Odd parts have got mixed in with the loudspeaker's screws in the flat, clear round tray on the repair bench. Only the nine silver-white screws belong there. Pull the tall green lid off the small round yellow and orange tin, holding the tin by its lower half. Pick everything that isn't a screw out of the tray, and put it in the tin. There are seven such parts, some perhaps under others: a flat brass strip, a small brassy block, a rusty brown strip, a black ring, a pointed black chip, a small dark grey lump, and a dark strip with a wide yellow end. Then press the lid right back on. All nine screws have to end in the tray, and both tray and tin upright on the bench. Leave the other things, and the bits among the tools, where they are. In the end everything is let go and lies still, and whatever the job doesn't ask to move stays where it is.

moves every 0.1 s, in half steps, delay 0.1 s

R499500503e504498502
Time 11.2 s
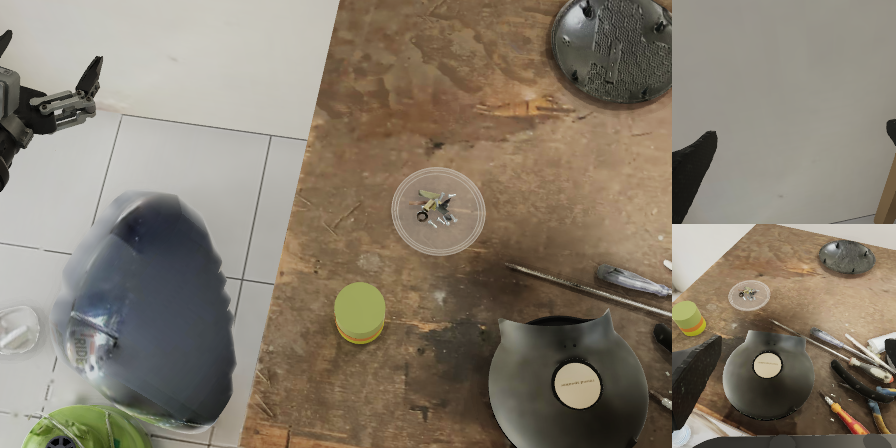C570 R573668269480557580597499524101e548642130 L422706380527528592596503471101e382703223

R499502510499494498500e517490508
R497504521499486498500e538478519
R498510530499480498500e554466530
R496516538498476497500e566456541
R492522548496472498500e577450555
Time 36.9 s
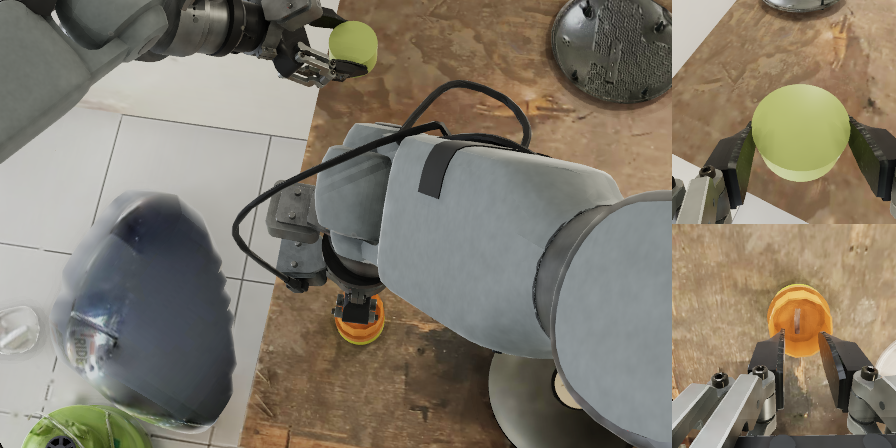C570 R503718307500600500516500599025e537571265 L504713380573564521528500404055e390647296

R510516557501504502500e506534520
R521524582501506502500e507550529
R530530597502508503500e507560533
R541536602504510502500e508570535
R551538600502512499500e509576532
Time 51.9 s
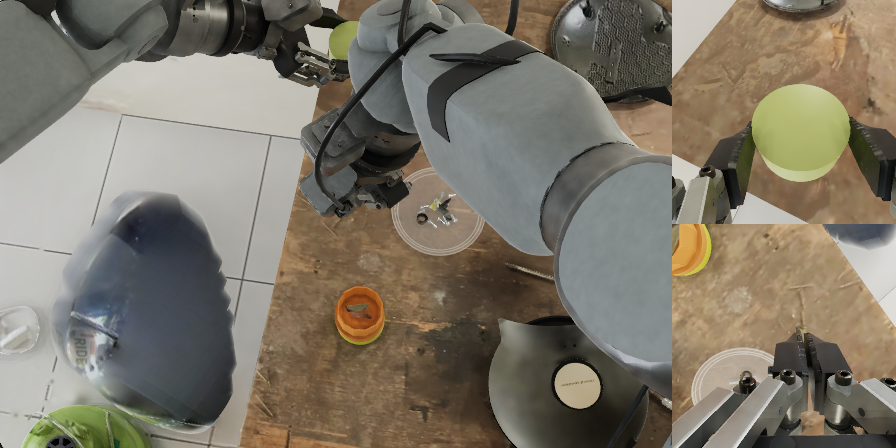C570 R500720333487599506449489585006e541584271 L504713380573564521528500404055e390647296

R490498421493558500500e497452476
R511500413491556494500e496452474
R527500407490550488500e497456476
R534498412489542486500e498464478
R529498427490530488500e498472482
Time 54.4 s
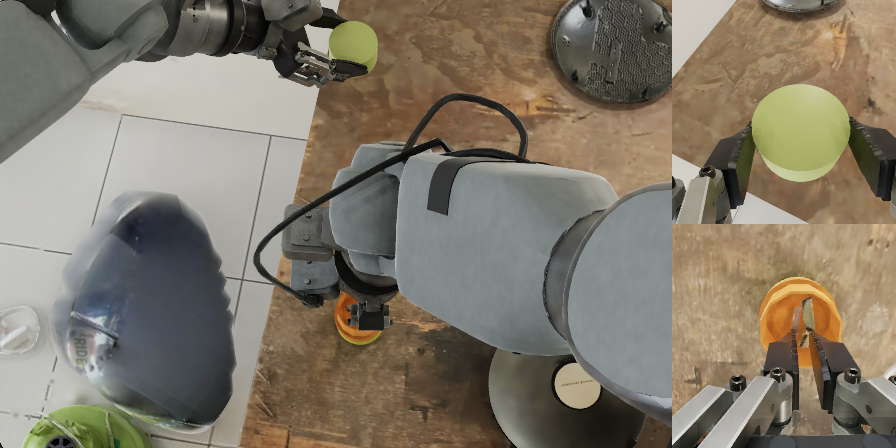C570 R506727307500600500503500600012e540575267 L504713380573564521528500404055e390647296

hold
R499486498
R498470501
R499442503500500500514
R499424503501500502513
R499450506503500501510
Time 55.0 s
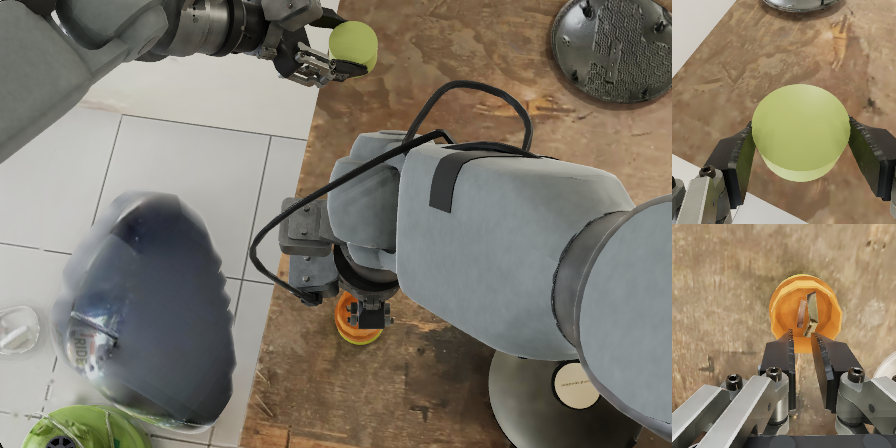C570 R506717306500600499503501600023e540572264 L504713380573564521528500404055e390647296

R499484506
hold
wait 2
R500500504498504501500e499502503
R505506511498512501500e495506508
R513516525500524500500e492512514
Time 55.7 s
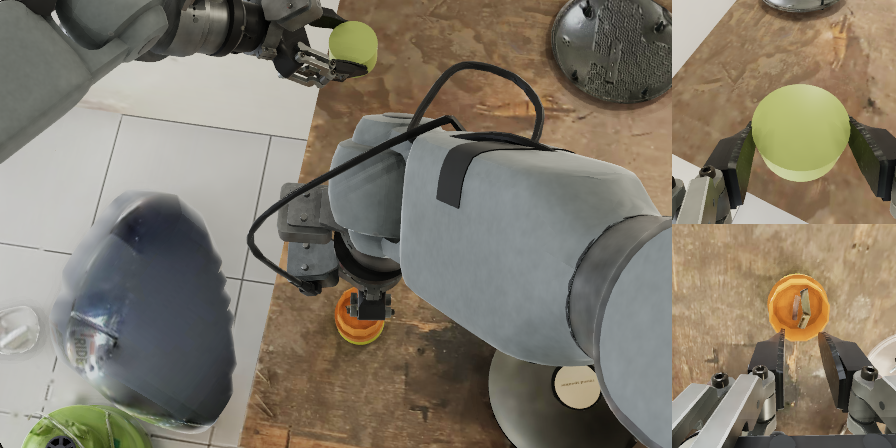C570 R505715307499600499507501600025e540569263 L504713380573564521528500404055e390647296

R522526535499534498500e488520522
R531532545497542499500e485526528
R536536553499548498500e483530530
R543538560501552497500e482534531
R543538560501552497500e480536532
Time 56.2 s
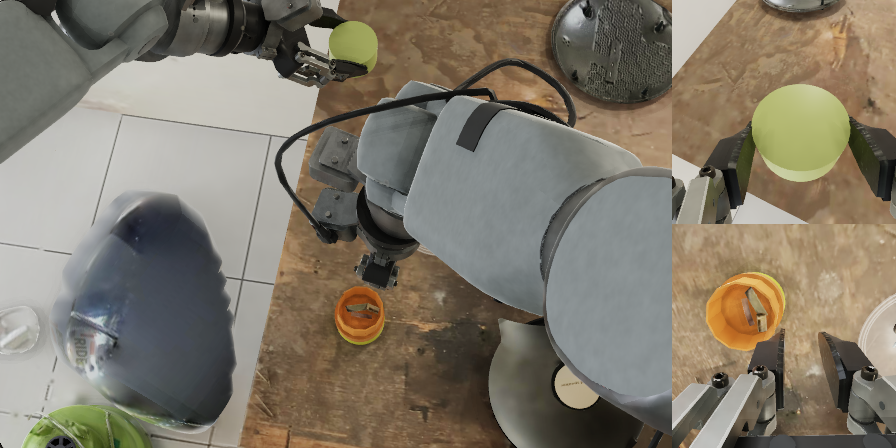C570 R511722317499600498541502591025e537575268 L504713380573564521528500404055e390647296

R547536563501550497500e479538530
R543534560502548496500e479538530
R541532557502544496500e479536527
R533528548502536499500e482534523
R529522543503530498500e486528519
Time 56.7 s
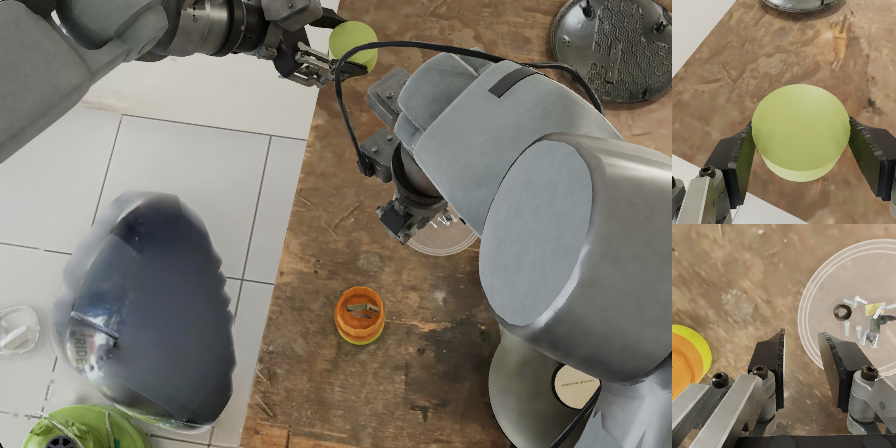C570 R520732332499600499578502562025e531584275 L504713380573564521528500404055e390647296

R523514533502522496500e490522514
R515508519501512497500e493514507
R508504509e498506504
R504502502
hold
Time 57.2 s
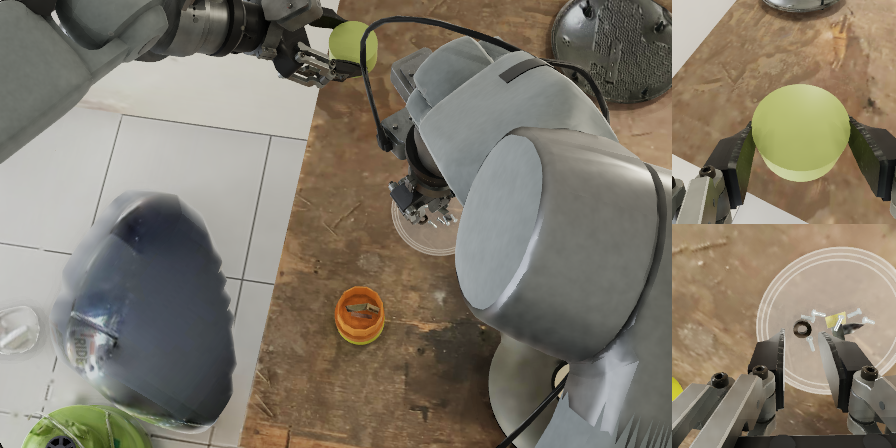C570 R523734336500600500585500553025e529588278 L504713380573564521528500404055e390647296

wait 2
R501504502500502500494
R501510502500502500494
R501508502
R498506501
R499506503
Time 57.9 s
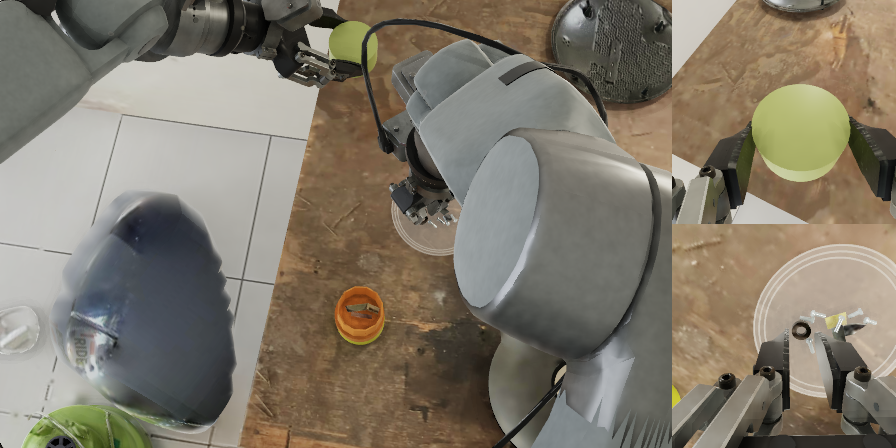C570 R523735336500600500585500553020e529589278 L504713380573564521528500404055e390647296

R498506501
R498508501
R499508503
R498508501
R497504502
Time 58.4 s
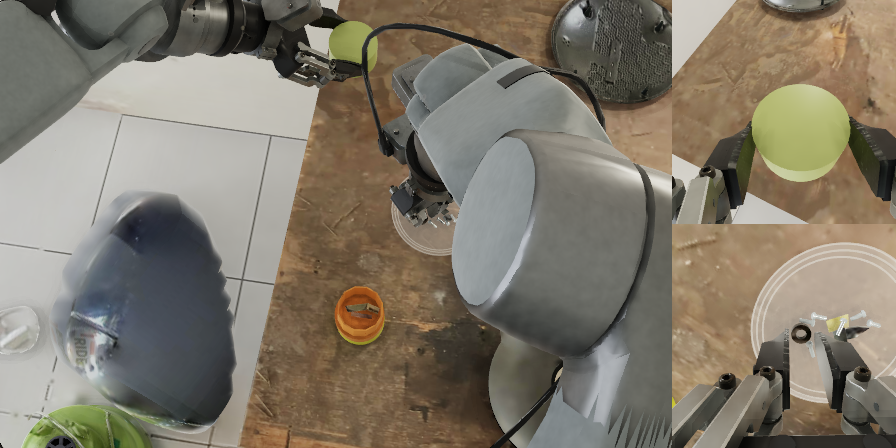C570 R523737336500600500585500552020e529590279 L504713380573564521528500404055e390647296

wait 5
R498500501
R498500501501498502494
R498500501501498502494
R500500500500500500490
R501500497500500500491
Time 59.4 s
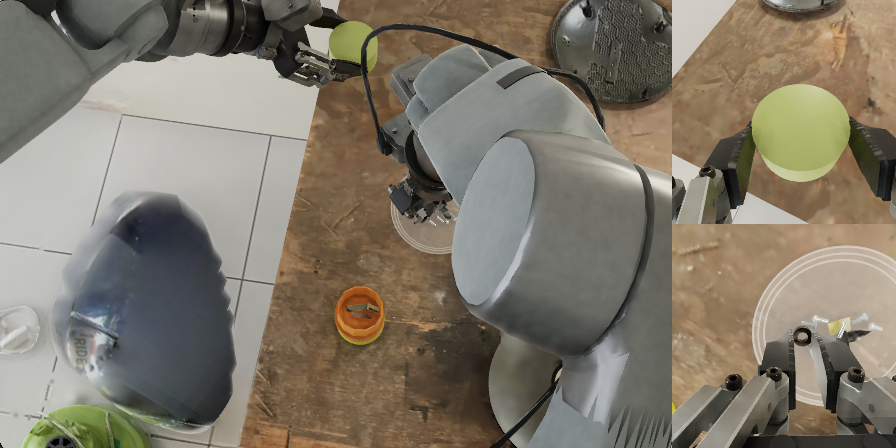C570 R523737337500600500585500553014e529590279 L504713380573564521528500404055e390647296

R502500499500500500493
R501500497500500500493
R501500497500500500495
R501500497500500500495
R501482497498500501504
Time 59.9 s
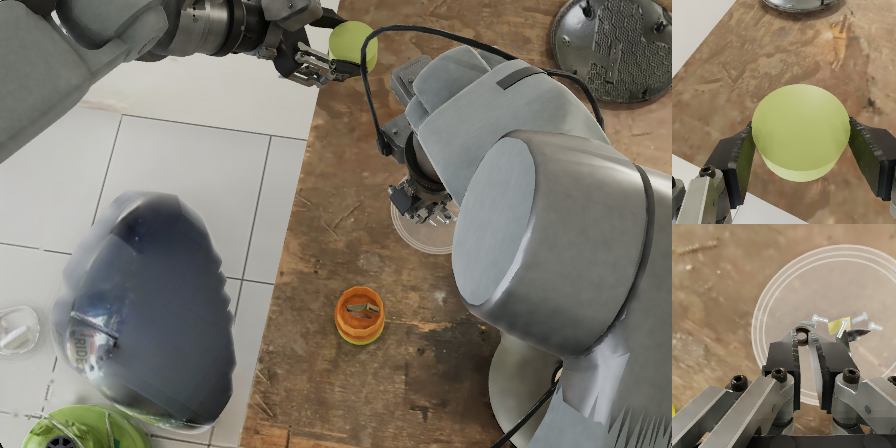C570 R523737337500600501585500553012e529589278 L504713380573564521528500404055e390647296

R501462497
R494444487
R486438471
R478438457
R475438457
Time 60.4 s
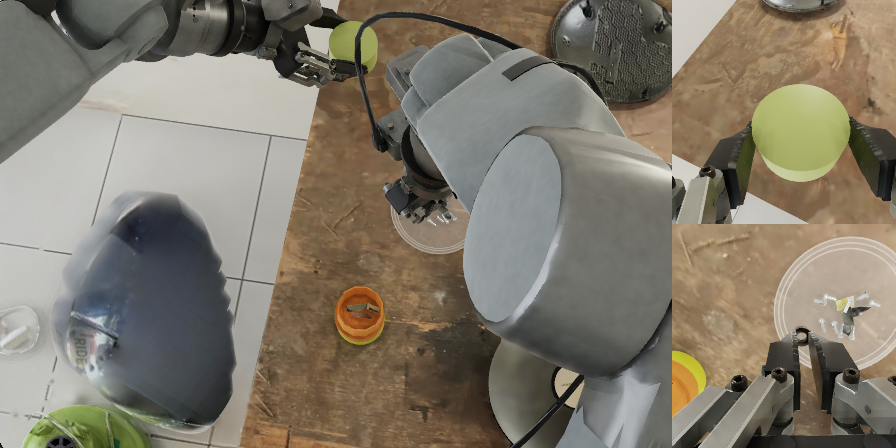C570 R520725332500600500585500553012e529580275 L504713380573564521528500404055e390647296

R485460472
R495484489e490482492
R502498496e491494501
R504498500
R503496501
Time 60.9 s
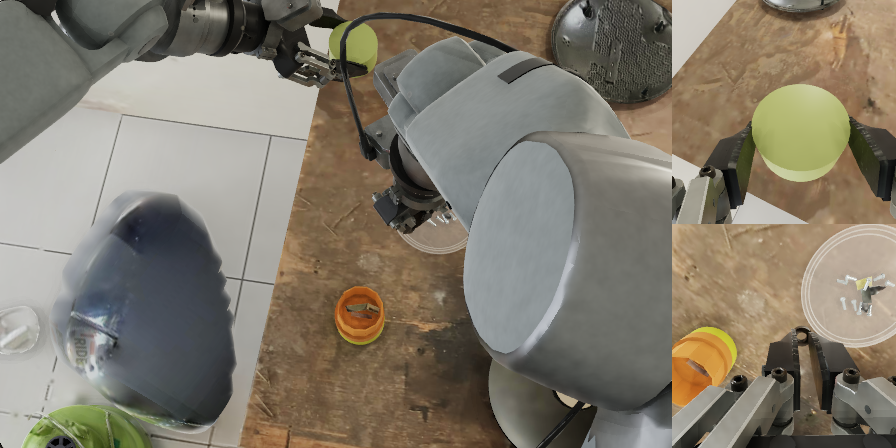C570 R518721328500600500585501553012e528574271 L504713380573564521528500404055e390647296

hold
hold
hold
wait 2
R491502489e501496497
R467504459e505486490
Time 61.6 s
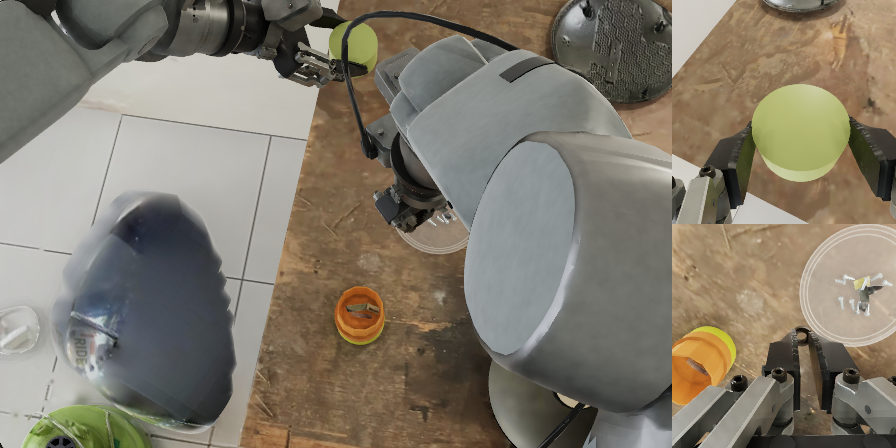C570 R518720328500600500585500553012e528573271 L504713380573564521528500404055e390647296

R439506425e512476481
R424502402499496503500e513472475
R431498402e513474475
R454496427e508482483
R479498466e505494492
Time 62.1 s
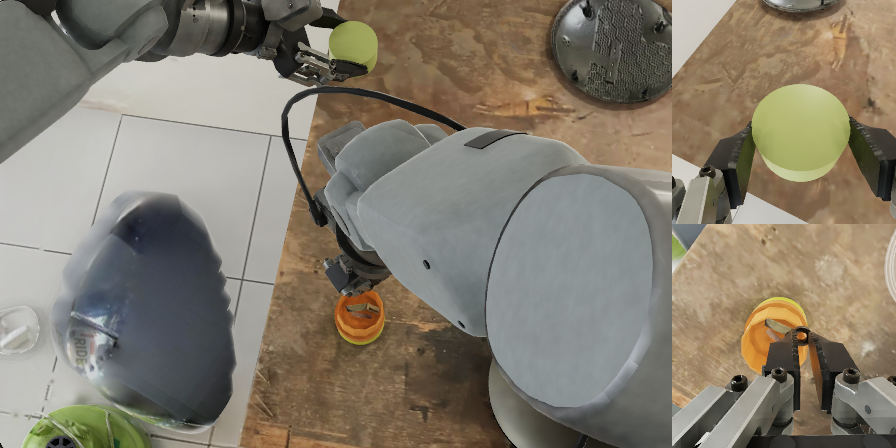C570 R504721309500600500584500554012e531568267 L504713380573564521528500404055e390647296

R495498492
hold
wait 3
R497512502
R496524500
R496532498
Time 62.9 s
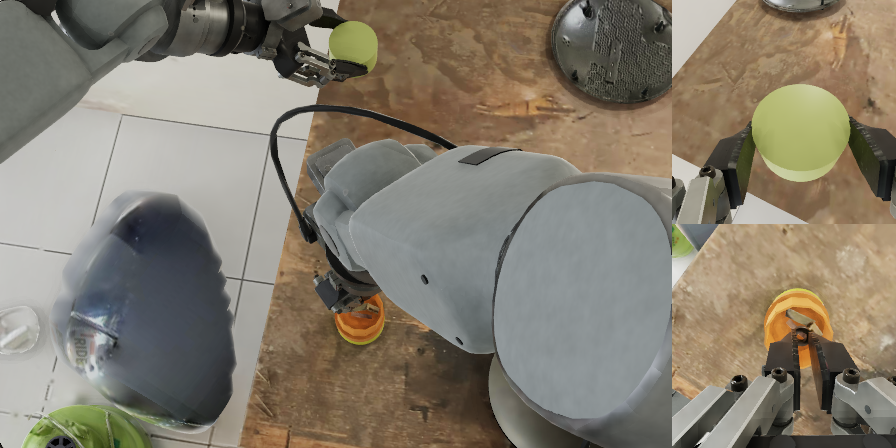C570 R503723308499600501584500554012e531568267 L504713380573564521528500404055e390647296

R499532498
R500520500499500498514
R502508499499498498506
hold
hold
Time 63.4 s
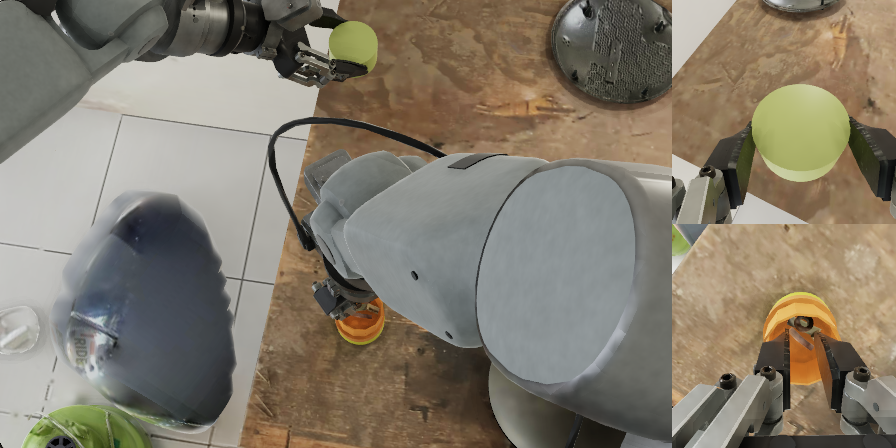C570 R503726308500600500584500555019e530571269 L504713380573564521528500404055e390647296

hold
hold
R500488500
R500474500
R499452503500500500508
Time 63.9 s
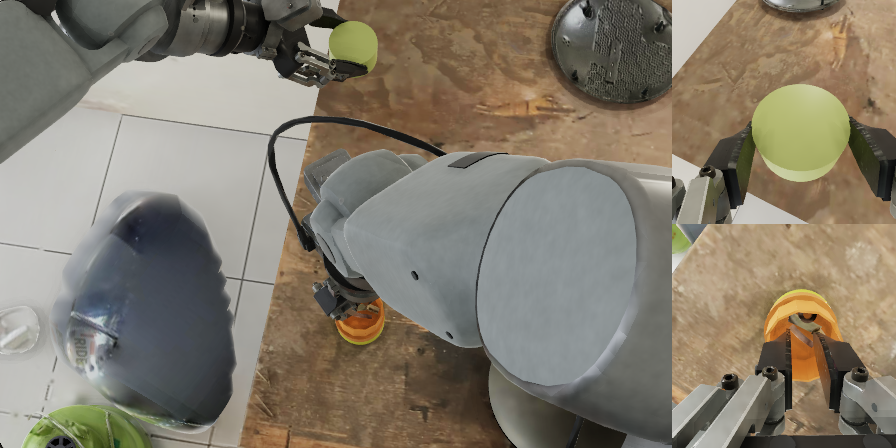C570 R503724308500600500584500555018e530570268 L504713380573564521528500404055e390647296

R498442501500500500508
R498462504503502501506
R497486502
hold
hold
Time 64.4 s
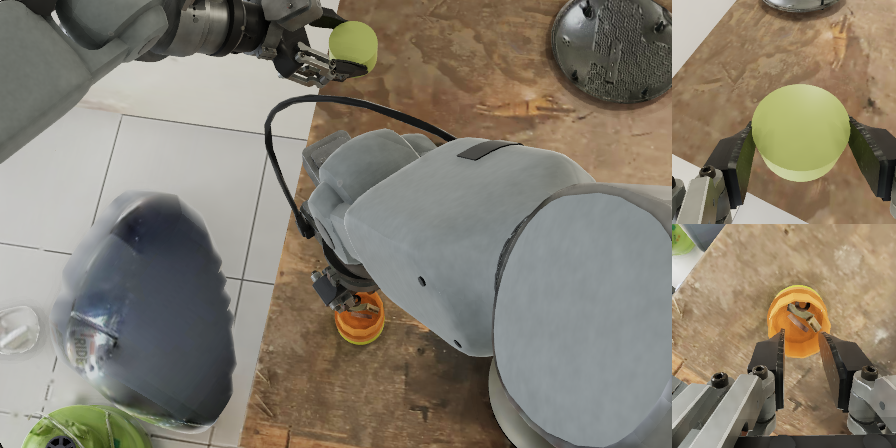C570 R503717308500600500584500554025e530566265 L504713380573564521528500404055e390647296

hold
R504504510e500504504
R515514535498502501500e498520515
R534530566499506503500e494540532
R555542595501510502500e493556542
R571550604502510499500e492570548
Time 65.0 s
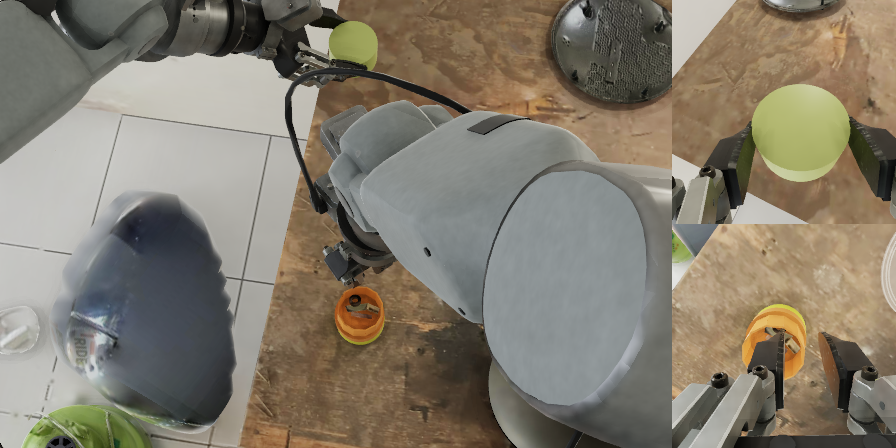C570 R508722319497600499586503551025e530572269 L504713380573564521528500404055e390647296

R577552607501508497500e491578549
R578548597501506497500e490578544
R571542585502504496500e489572535
R560532564501504494500e493558526
R536520539e495538515
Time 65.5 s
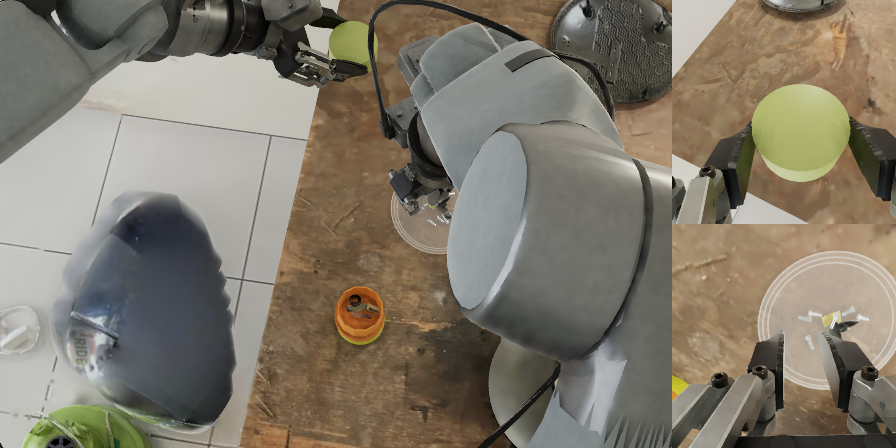C570 R525733340499600499588501547025e528587278 L504713380573564521528500404055e390647296

R516508518e497514507
R505502504
hold
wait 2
R502506499500500500494
R500510500500500500494
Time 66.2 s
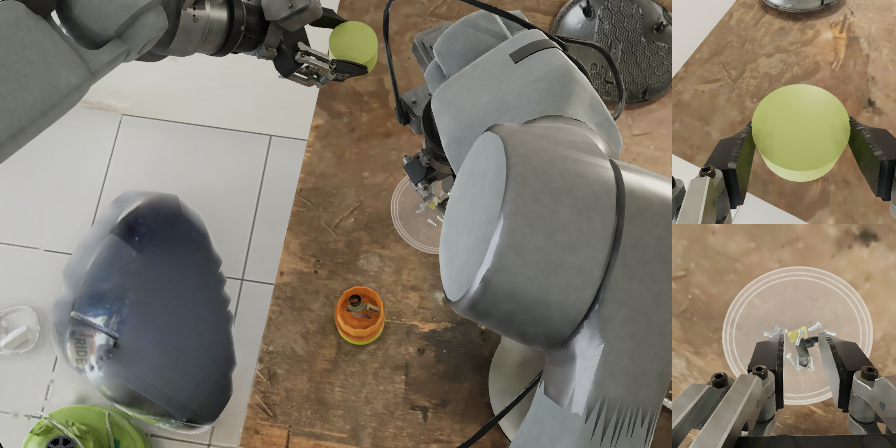C570 R527734343500600500588500547024e527591280 L504713380573564521528500404055e390647296

R500510500500500500488
R501508502500500500490
R499510503500500500494
R498510501
R498506501
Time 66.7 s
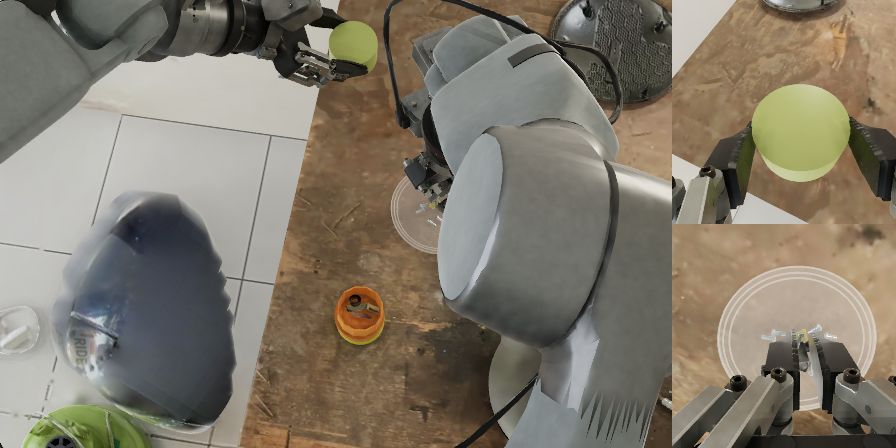C570 R527736343500600499589500547012e527593280 L504713380573564521528500404055e390647296

hold
hold
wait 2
R500500500500500500495
R500500500500500500495
R500500500500500500494
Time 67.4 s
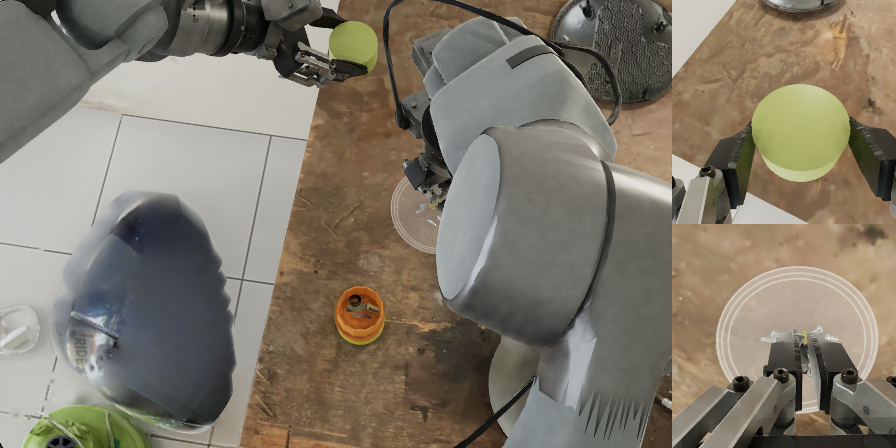C570 R527736343500600499588500547007e527593280 L504713380573564521528500404055e390647296

R500500500500500500495
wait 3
R498500501500500500504
R498494501
R500488500
R489488509
R481492519
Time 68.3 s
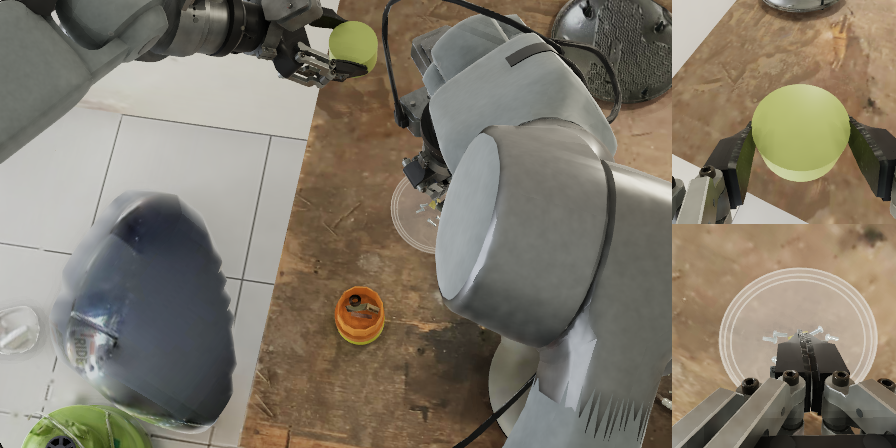C570 R526735343500600499589500547004e526593281 L504713380573564521528500404055e390647296

R478500521
R484508515
R493512507
R497514502
R500508500500500500514
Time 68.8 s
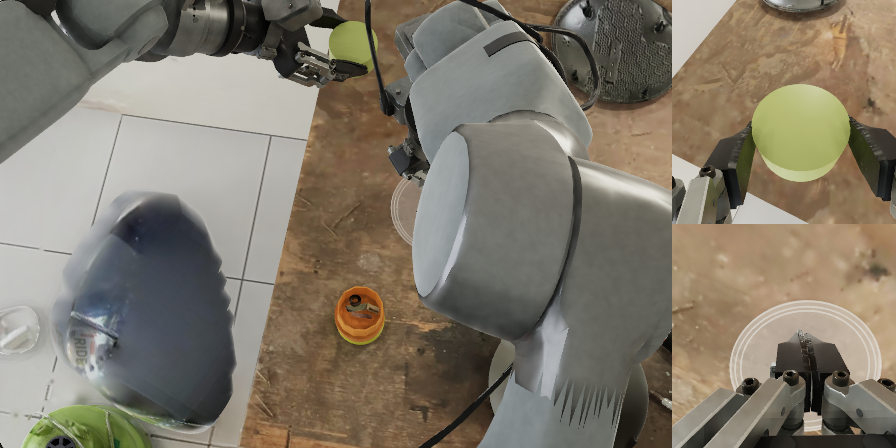C570 R523736346500600499588500547004e524595282 L504713380573564521528500404055e390647296

R500502500501500502507
hold
hold
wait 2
R500486500
R500472500
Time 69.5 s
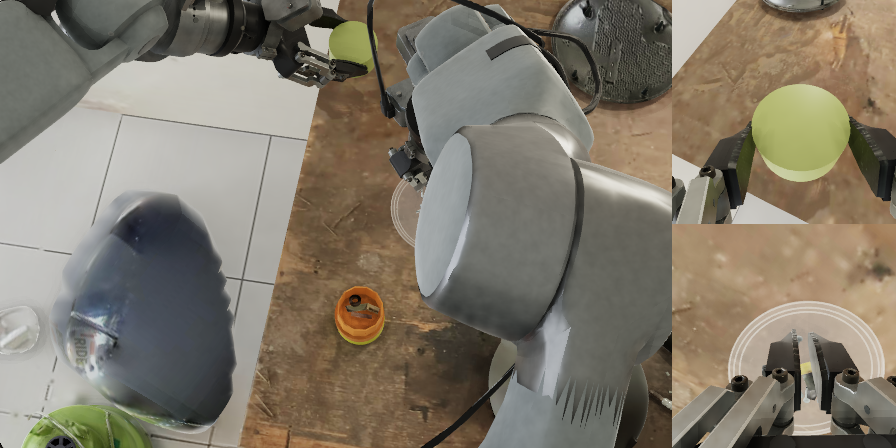C570 R523737346499600500588501547011e525595281 L504713380573564521528500404055e390647296

R513442480500500500516
R526422460499500498516
R522446472501500497512
R507484489
R500504493
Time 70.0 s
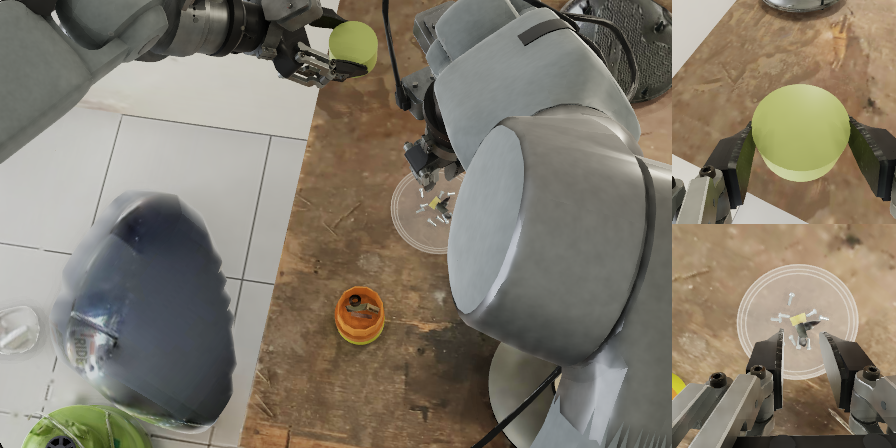C570 R526724342500600500588500547027e527583277 L504713380573564521528500404055e390647296

hold
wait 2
R500502500500498500500e501502502
R499504503500492500500e506506501
R494508506501486502500e510510501
R488512510502480503500e513514501
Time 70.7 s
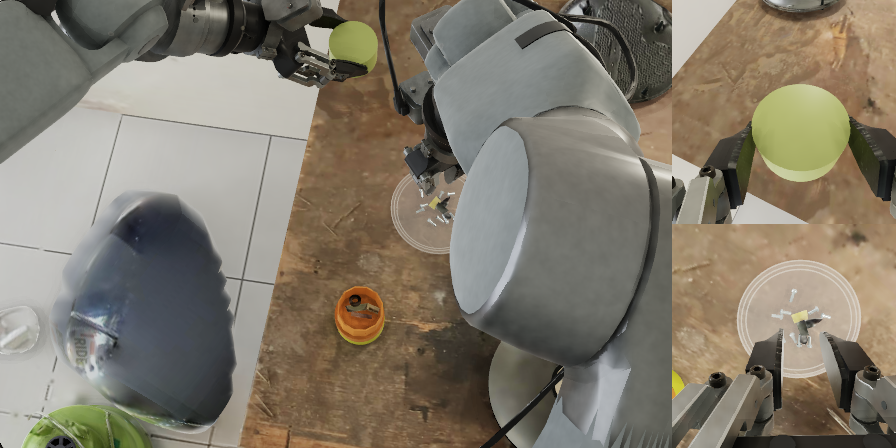C570 R526725342500600501585500552027e528585277 L504713380573564521528500404055e390647296

R485514510504474502500e515516502
R485514510505468504500e519518500
R483516506503464505500e522522501
R486516504502462503500e523524499
R486516504501460502500e523526499
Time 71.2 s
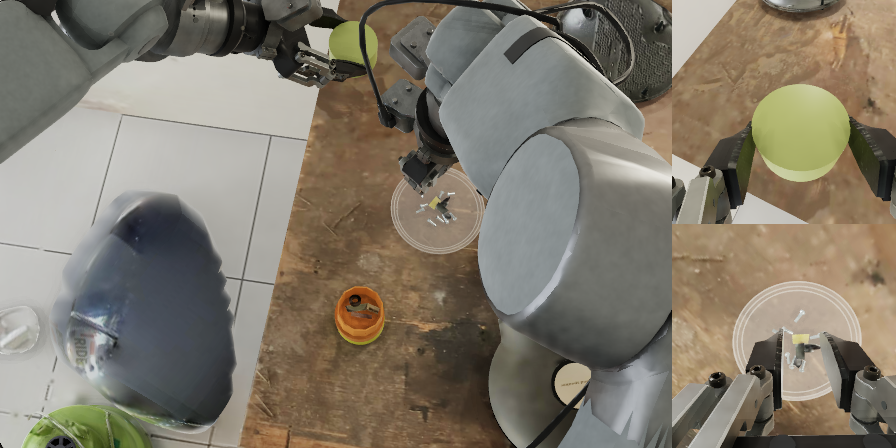C570 R523729344497600503565499576027e533589277 L504713380573564521528500404055e390647296

R489516502501460502500e523526499
R494516499501462502500e522526498
R501514494500464500500e524524497
R506512494497466499500e522524498
R507510493496468498500e518524498
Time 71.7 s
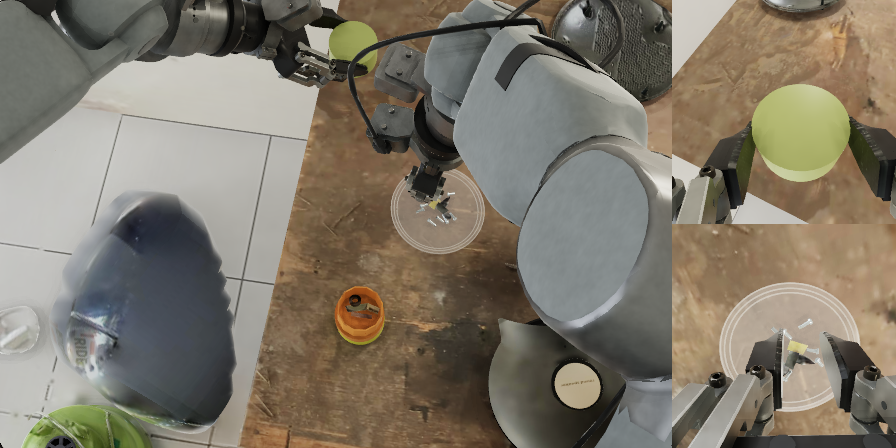C570 R523732343497600502533499594027e539595276 L504713380573564521528500404055e390647296

R511508495498474497500e517520497
R510508496499478498500e514514496
R510506496499484498500e511512498
R507504496499492498500e506508498
Re502504499
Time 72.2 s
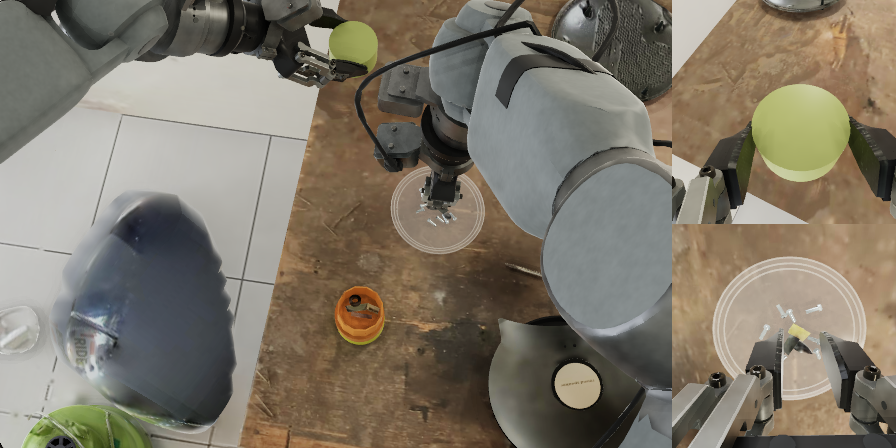C570 R527734342500600500516500599027e542598276 L504713380573564521528500404055e390647296

hold
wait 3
R498506501500500500495
R497510499500500500495
R499510498
R498510501
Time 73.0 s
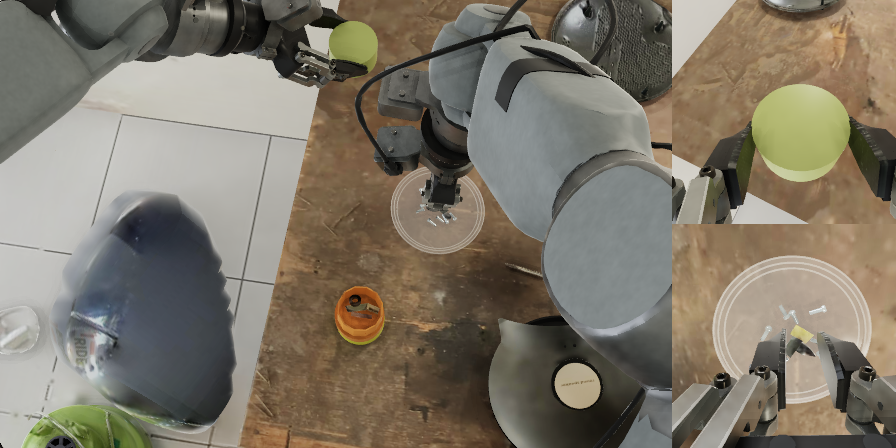C570 R526735341500600500516500599023e542600276 L504713380573564521528500404055e390647296

R498510501
R499510503
R499506503
R499502503
hold
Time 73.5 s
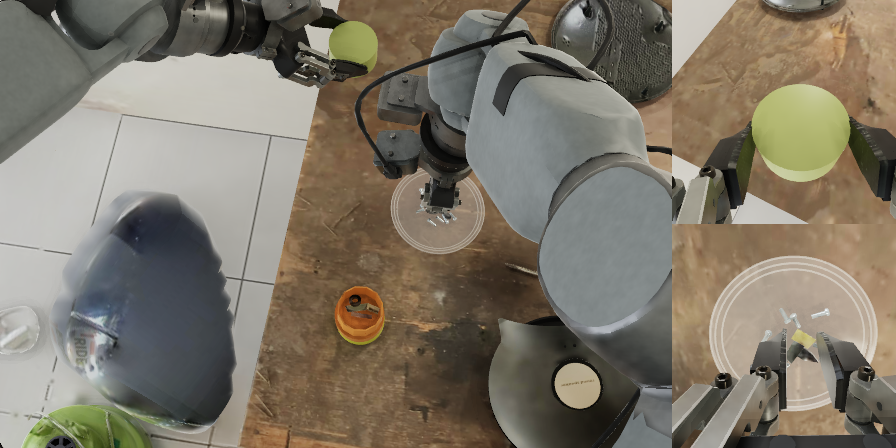C570 R526737341500600500516500599023e542601276 L504713380573564521528500404055e390647296

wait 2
R498502501500500500494
R498502501500500500494
R500502500500500500488
R500500500500500500490
R500500500500500500491
R500500500500500500495
